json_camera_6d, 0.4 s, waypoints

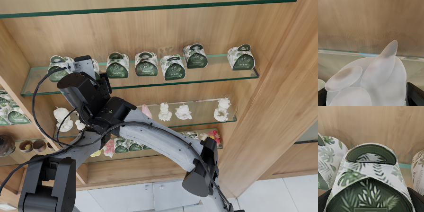R -218 -89 657, -28 -60 75, 96 -25 16, 71. L -230 41 913, -20 -24 95, 97 -17 16, 76. Camera 761, 0 -62 -78
{"right": {"position": [-0.218, -0.089, 0.657], "rotation": [-0.086, -0.761, -0.643, 0.956, -0.245, 0.163], "gripper": 0.071}, "left": {"position": [-0.230, 0.041, 0.913], "rotation": [-0.128, -0.956, -0.265, 0.971, -0.175, 0.160], "gripper": 0.076}}

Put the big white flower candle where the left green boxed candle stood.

{"right": {"position": [-0.222, -0.086, 0.664], "rotation": [-0.080, -0.761, -0.644, 0.951, -0.251, 0.178], "gripper": 0.069}, "left": {"position": [-0.226, 0.039, 0.920], "rotation": [-0.133, -0.950, -0.283, 0.974, -0.179, 0.142], "gripper": 0.073}}
